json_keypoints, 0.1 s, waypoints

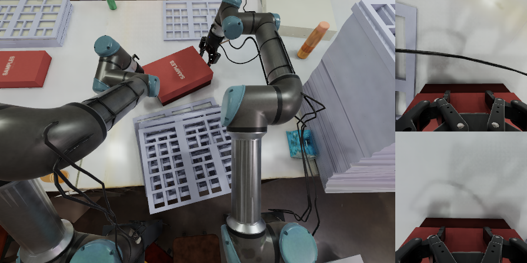R 842 -94 55, -13 32 -94, -89 -45 -3, 71. L 697 190 52, 17 -28 -94, 89 46 2, 68. Camera 133 19 804, 37 -6 -93, -7 -100 4
{"right": {"points": [857.6, -132.8, 167.1, 882.3, -73.6, 55.9, 801.3, -114.6, 53.3]}, "left": {"points": [677.1, 224.3, 165.4, 736.6, 210.8, 53.1, 658.2, 170.2, 51.1]}}

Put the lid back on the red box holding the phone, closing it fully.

{"right": {"points": [858.1, -129.3, 162.7, 881.0, -70.8, 50.9, 800.3, -111.8, 49.6]}, "left": {"points": [679.7, 224.5, 164.0, 738.2, 210.2, 51.2, 659.6, 169.6, 50.3]}}
